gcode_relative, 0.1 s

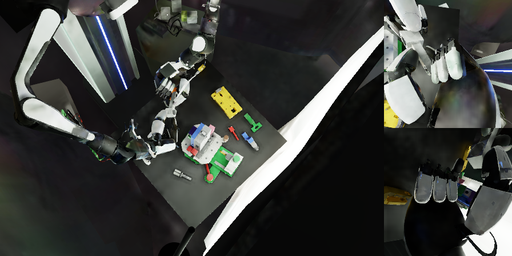R 371 -72 80, -14 98 15, -49 -20 85, 38, tips 36 105 70, 39 42 76, 22 74 5, 36 74 -9, 47 74 -25. L 346 -30 89, 74 -44 -51, -67 -52 -53, 14, tips 44 -91 73, 42 -48 75, 28 -73 16, 41 -70 3, 56 -67 -11. Camera 691 -271 1244, -19 19 -96, 70 71 0

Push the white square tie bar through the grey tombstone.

T1 G91 G1 X-0.5 Y0.1 Z-0.7 A-0.2 B-0.1 C0.0 S0.0
T2 G91 G1 X-0.1 Y-0.4 Z0.5 A0.0 B0.0 C0.0 S0.0
